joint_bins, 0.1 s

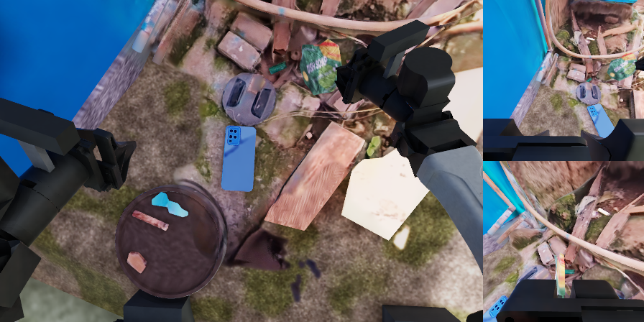R joints 13 139 103 4 -22 9, 591 -95 150, 68 55 -50, 43 -84 -34, 0. L joints 0 97 88 -37 13 13, 442 279 322, 69 -23 -69, -31 -95 1, 52. Camera 420 37 760, -1 9 -100, 0 -100 -9

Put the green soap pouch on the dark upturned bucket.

128 129 129 128 128 128 0 128 128 128 128 128 128 184
